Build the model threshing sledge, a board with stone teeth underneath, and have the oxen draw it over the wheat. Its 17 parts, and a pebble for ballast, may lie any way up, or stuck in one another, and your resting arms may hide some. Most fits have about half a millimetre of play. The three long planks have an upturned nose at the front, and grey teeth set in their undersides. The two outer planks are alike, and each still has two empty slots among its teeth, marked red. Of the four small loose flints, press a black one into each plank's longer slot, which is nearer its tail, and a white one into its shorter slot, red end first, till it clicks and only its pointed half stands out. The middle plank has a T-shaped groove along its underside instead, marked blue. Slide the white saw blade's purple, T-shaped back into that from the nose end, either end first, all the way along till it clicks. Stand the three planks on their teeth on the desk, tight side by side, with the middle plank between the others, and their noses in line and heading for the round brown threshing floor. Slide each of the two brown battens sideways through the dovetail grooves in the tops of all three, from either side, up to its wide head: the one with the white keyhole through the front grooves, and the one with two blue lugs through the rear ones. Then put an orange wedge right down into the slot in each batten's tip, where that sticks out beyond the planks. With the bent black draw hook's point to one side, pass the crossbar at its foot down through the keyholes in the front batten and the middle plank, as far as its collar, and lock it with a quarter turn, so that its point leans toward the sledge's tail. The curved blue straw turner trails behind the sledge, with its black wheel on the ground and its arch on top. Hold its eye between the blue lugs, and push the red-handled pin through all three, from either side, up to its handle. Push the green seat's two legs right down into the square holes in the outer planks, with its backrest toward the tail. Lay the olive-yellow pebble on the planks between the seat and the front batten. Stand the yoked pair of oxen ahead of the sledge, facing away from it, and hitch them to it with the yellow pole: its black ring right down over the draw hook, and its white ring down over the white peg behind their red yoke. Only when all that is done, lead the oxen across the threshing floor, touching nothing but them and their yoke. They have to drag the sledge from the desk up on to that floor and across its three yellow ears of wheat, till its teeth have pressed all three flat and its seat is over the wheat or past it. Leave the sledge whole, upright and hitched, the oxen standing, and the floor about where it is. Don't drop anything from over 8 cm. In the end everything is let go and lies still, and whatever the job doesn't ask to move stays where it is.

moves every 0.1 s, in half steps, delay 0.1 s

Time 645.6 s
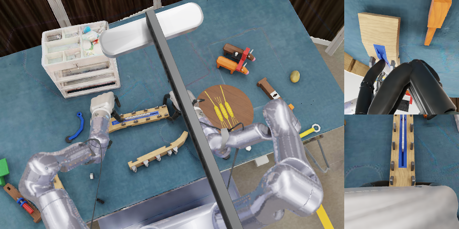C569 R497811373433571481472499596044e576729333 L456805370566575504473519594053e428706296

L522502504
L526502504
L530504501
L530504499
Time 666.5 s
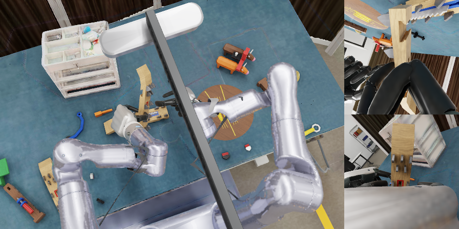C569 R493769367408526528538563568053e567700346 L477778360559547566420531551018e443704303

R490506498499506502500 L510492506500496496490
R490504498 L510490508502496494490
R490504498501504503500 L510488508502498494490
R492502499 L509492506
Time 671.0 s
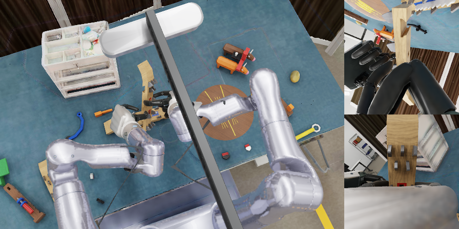C569 R483773368408522534539564566044e558705345 L477773358560543567420535549027e439702302

L484496485
L486496486
L488496487
L487496488
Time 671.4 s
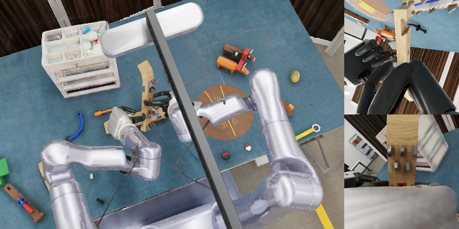C569 R484773368408522534539564566044e558705345 L475772356560543567420535549027e437701302

L489498489
L492500493
L495502496
L497502497
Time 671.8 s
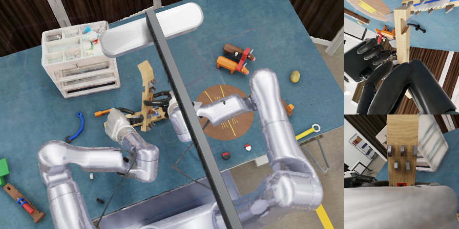C569 R484773368408522534539564566044e558705345 L474771355560543567420534549027e435700301

L497504497
L497504497
L499504497
L499502497
L499502497
L499504497
L499504497
L499502497
L499502497
L499504497
R502500501507490494490 L470498501503508510500
R504498501511480489490 L440494504504516517500
R505494504512480492490 L429492504506514517500
R504492506512480492490 L429492500508514518500
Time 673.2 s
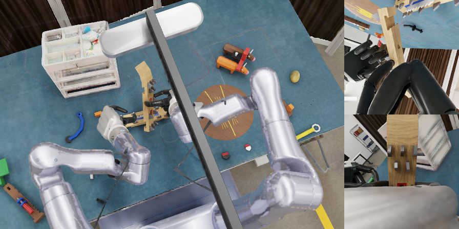C569 R484772368407525525535558573044e559703345 L465770356562546564422526557027e429697298

R507496505513478490490 L427494494507516520500
R505494504511482494490 L436496494506514517500
R505496504512482492490 L436498487506514517500
R505496504514478491490 L432498481508516518500
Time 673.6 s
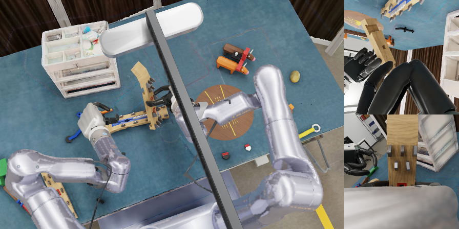C569 R485772369406531512526548583044e562700346 L451768354563551558428511568027e419693292

R505494504512482492490 L438498482509512516500
R506496502512480492490 L440500478508512518500
R506496502514476491490 L437502470509516521500
R506496502512482492490 L442502472508512518500
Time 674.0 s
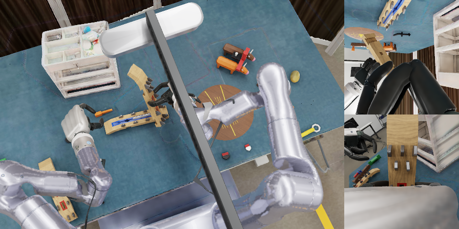C569 R486771369407536501516539591044e564698346 L439767350562556556435496576027e412691284

R506496502510482491490 L443502471509512516500
R507498499513476490490 L440502467510516519500
R506498500511480494490 L440506467506510517500
R508502497509482493490 L442502466508510518500e471500449
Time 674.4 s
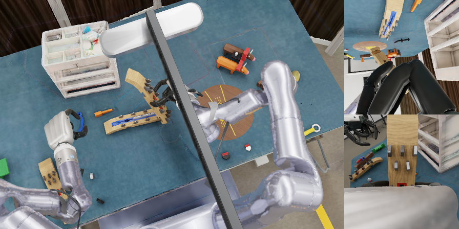C569 R488771369410543491505531595044e566695346 L428767345560559554444483581027e406690275

R507500494511478489490 L439498463509514521500e469498442
R507500494510480491490 L440502461506512517500
R507502494509482493490 L447498455503512519500
R508504490510480491490 L451494446503512520500
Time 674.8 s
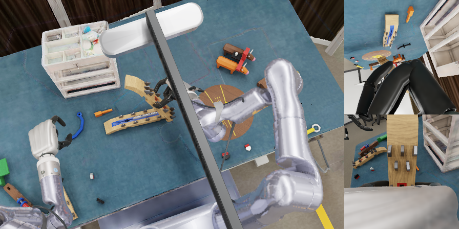C569 R489771367414549482494525597044e568693346 L420766338558563551454473585027e402689267

R508504490510478491490 L446494442503512520500
R507504488510480491490 L451492439501512520500
R508506486510480491490 L455488435501510520500
R509508484510478491490 L457486435501510520500
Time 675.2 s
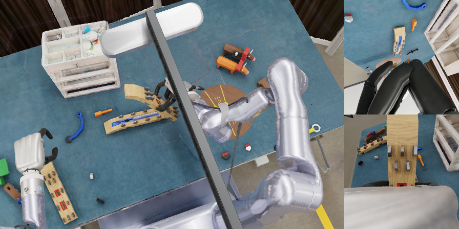C569 R490772365421556474481519596044e570691346 L411764326554569547467466588027e399686259

R507504492507488494490 L471494458499506513500
R509508484507484492490 L487500484
R512512475512472487490
R514516469512468486490 L497502497
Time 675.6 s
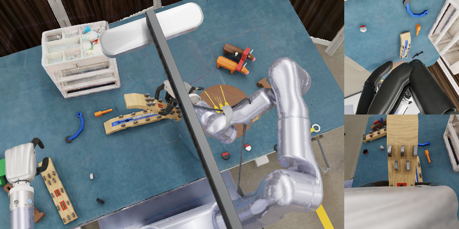C569 R492774361430563467468514594044e571690346 L408763321552572546471465589027e399684255

R515518467514468486490 L497502497
R513520467514468486490 L497502497
R515520467514468486490
R514522469517470485490 L496502499
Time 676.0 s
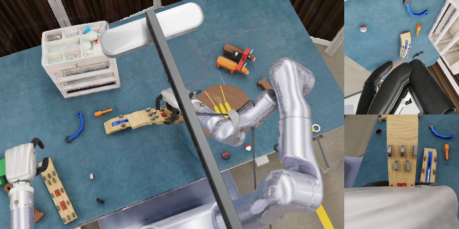C569 R495778355446574459448509585044e572690346 L408763321552572546471465589027e399684255

R514524471517470485490
R511526472518470488490
R510526474520470488490
R512530475520472488490
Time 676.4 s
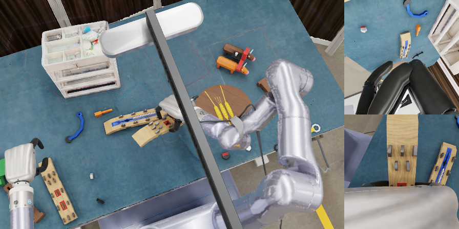C569 R497783349463584461431504572044e571692346 L407763321552572546471465589027e398684255

R513530479520472487490
R511530483522472487490
R509530484523474490490
R509532484523474490490
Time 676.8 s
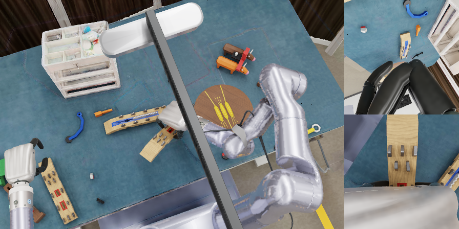C569 R500790345480594471417500555044e568698346 L407763321551573546471465589027e398684255

R510534485523474490490
R510534485523474490490
R509534482523474490490
R508532486520476493490
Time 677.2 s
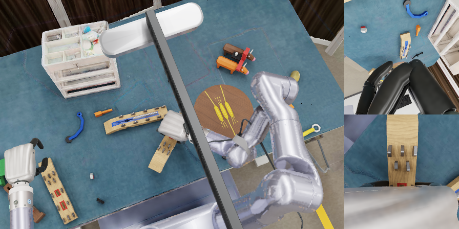C569 R502796343491598484408498540044e566704345 L407763321551573546471465589027e398684255

R506530490516482493490
R507526492513486494490
R503516493505492498490
R501514498
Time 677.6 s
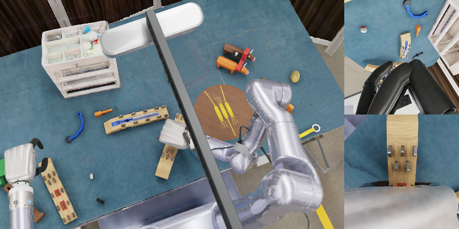C569 R503801341496600491405498530044e564709344 L407763321551573546471465589027e398684255

R500514500
R501516496
R501516496
R501516496
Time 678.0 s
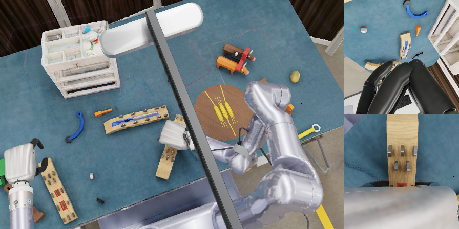C569 R503804341495600492405498530044e564711343 L407763321551573546471465589027e398684255

R501516496
R501512498
R501506498
hold
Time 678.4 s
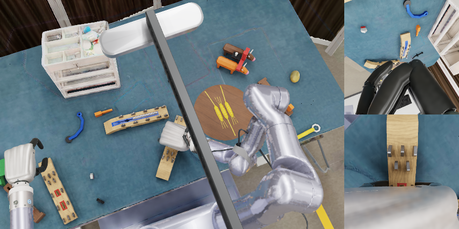C569 R503806341496600492405498530044e564713343 L407763321551573546471465589027e398684255

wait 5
R499510502
R499518504
R499514502500498500514
R501506498
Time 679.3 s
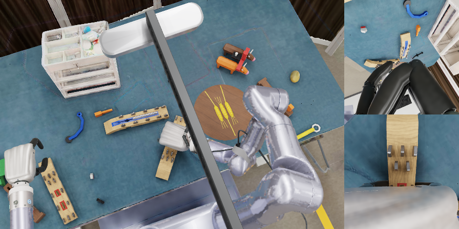C569 R502807342494600492405497530044e564714343 L407763321551573546471465589027e398684255

R503506497499500497511
R503506497499500497506
hold
hold
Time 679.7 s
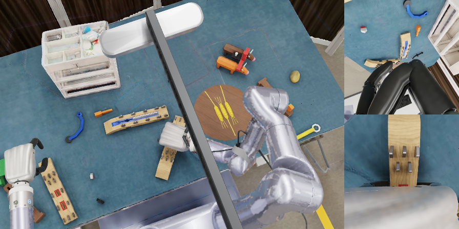C569 R502808341495600491404498530048e564714342 L407763321551573546471465589027e398684255

hold
R502500501500500500512
R502500501500500500512
R502500501500500500507
hold
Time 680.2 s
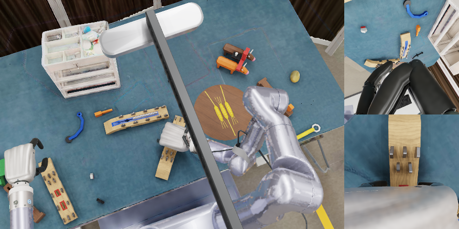C569 R502808341495600491404498529056e564714343 L407763321551573546471465589027e398684255

R501486503
R501474503
R502468505
R501468507
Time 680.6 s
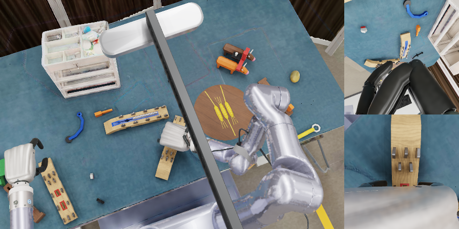C569 R503805341496599491404499529056e564711343 L407763321551573546471465589027e398684255

R500480506
R498492506
hold
hold
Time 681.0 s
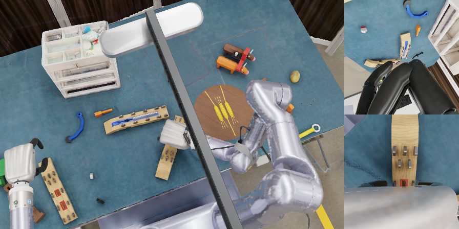C569 R503803342496600491404498529056e564709344 L407763321551573546471465589027e398684255

hold
hold
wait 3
R530478506501488498493
R560456511501476496493
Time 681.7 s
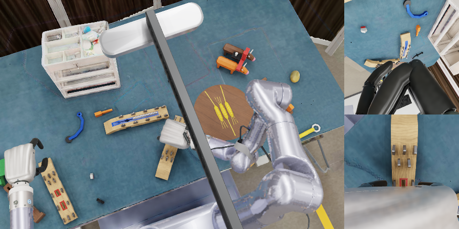C569 R504800342495599490404498526056e567705345 L407763321551573546471465589027e398684255

R575466517506474496500
R574484508508474497500
R576490504508474497500
R548494504505484498500
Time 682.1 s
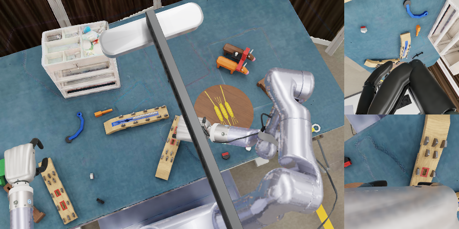C569 R519795344498600494400499508055e575696345 L407763321551573546471465589027e398684255

R547508502507486499500
R557518497510482502500
R574524497510482502500
R545514494506488502500
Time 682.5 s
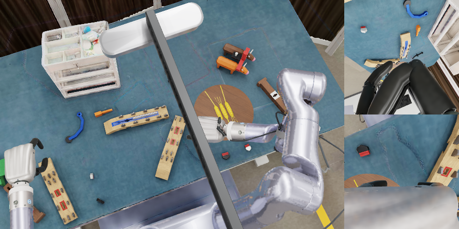C569 R531797345498600500400498497055e582696344 L407763321551573546471465589027e398684255

R546514493506486500500
R557516493509482504500
R568522491508482501500
R543514489506486502500
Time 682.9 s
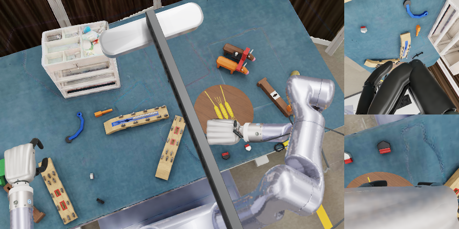C569 R542800345497600506401498486055e588700342 L407763321551573546471465589028e398684255

R536506491504488500500
R536502491504488500500
R535502493504490500500
R528502494503492499500
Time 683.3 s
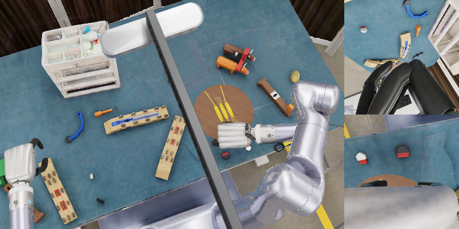C569 R548801344496599510402498479055e591703340 L407763321551573546471465589028e398684255

R522502494501492498500
R517502494503494499500
R517502496503494499500
R517502494
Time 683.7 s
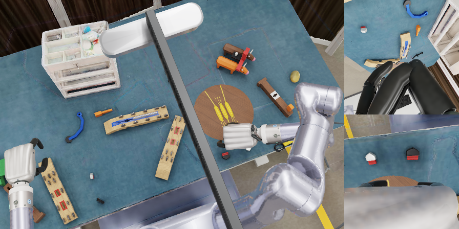C569 R552801344496599512403499474055e593704339 L407763321551573546471465589028e398684255

R517502496500496500500
R516502493502494501500
R509502495
R503502493
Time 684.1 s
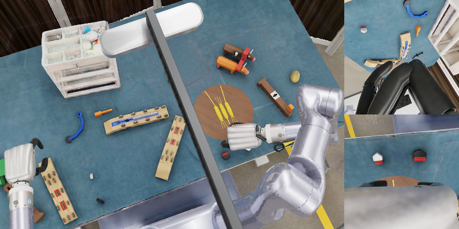C569 R555801344496599513404500472055e594704338 L407763321551573546471465589028e398684255

R501502496
R501502496
R500502496
R500502494
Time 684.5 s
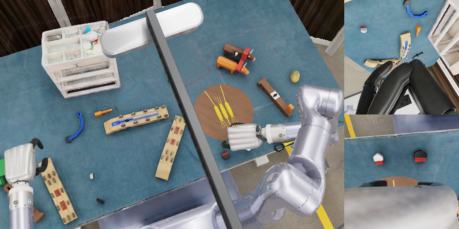C569 R555801344496599513404500472055e594705338 L407763321551573546471465589028e398684255

R502502494
R500502496
R500502496
R500502496
R500502496
R501502496
R501502496
R489510470498500499500
R478518446
R476522441
R487514467
R491518479498502499500
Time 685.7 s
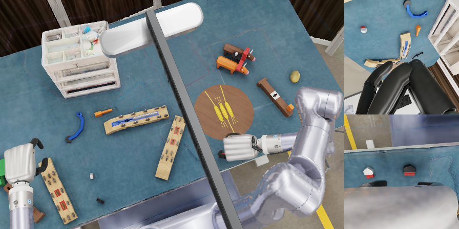C569 R551804334496599512404500471055e594707338 L407763321551573546471465589028e398684255

R490524481
R490526477
R492520482
R497512492
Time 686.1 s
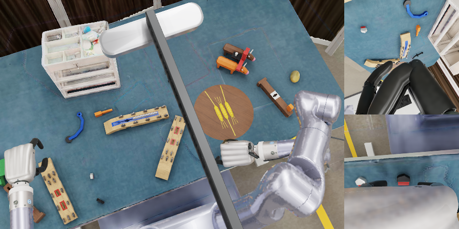C569 R549808331496599512404500472055e594710337 L407763321551573546471465589028e398684255

R499512497
R500516500
R499518497
R500516500
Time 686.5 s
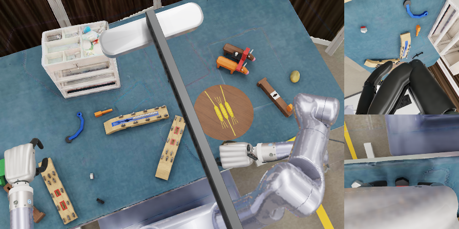C569 R549811331496599513404500472055e594713336 L407763321551573546471465589028e398684255

R500510500
hold
R501504498499500497479
R501506498499500497479
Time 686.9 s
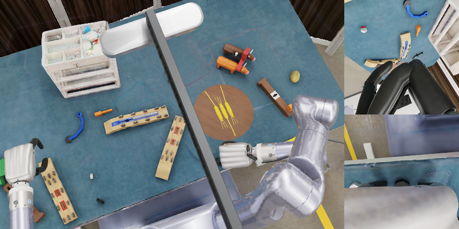C569 R549812331497599512404500472041e594714336 L407763321551573546471465589028e398684255

R499506497500500500484
R498506499500500500491
R499502497500500500476
R501500498500500500479
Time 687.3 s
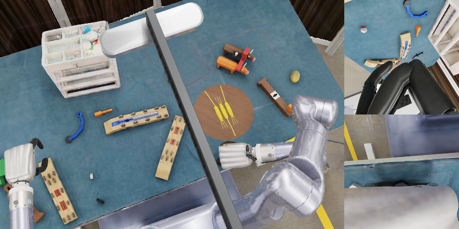C569 R549813331497599512404501472025e594714336 L407763321551573546471465589028e398684255

R501500498500500500479
R501500498500500500479
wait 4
R498472499
R496442499
R471446503507496499490
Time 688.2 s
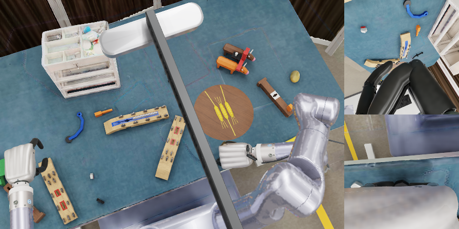C569 R548807331497599513404500473025e593710337 L407763321551573546471465589028e398684255

R447464503514492497490
R441472502512492498490
R441478502512494498490
R435484500513494499490
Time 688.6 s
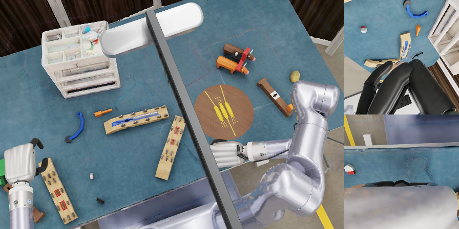C569 R537800331497597523406505468025e589703341 L407763321551573546471465589028e398684255

R431486496512494498490
R457492496507498499490
R456494491504498501490
R442496490504498500490
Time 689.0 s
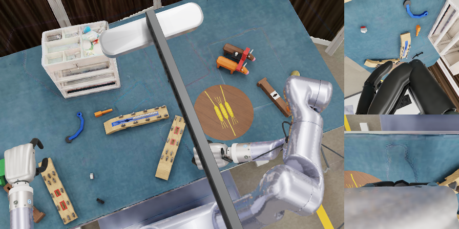C569 R526798331497596530406508466025e585702343 L407763321551573546471465589028e398684255

R425490487506498500490
R456494491
R458498487500500500490
R441500485504500501490
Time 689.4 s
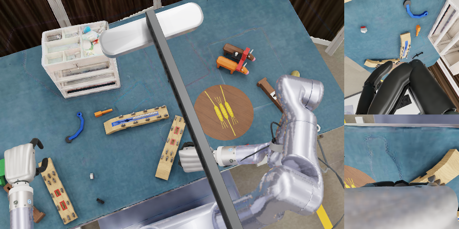C569 R515796329497594534407510465025e580704344 L407763321551573546471465589028e398684255

R427496477
R457500483
R456500487
R441502487502500501490
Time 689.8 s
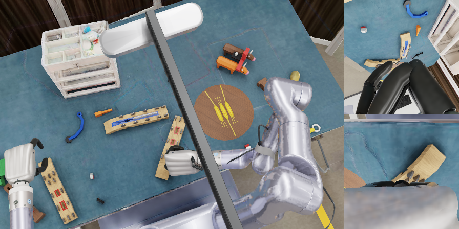C569 R504796327496594535407509466025e574707344 L407763321551573546471465589028e398684255

R425498483
R456502487
R456506497495502502490
R440514504491502501490
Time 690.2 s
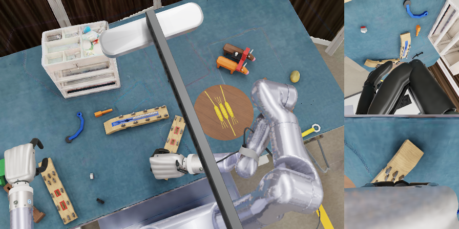C569 R491797325495594533406507466025e565710344 L407763321551573546471465589028e398684255

R425512504489500500490
R454508501
R458510507492500499490
R447522515486502499490
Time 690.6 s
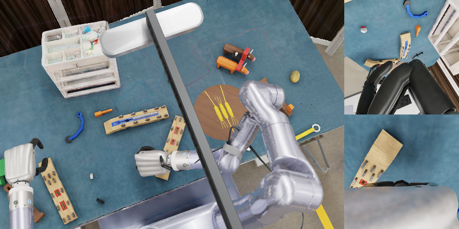C569 R481799326496596527406505466025e559710343 L407763321551573546471465589028e398684255

R435520522485500500490
R460514510489498500490
R467514508494498500490
R465520507490500498490
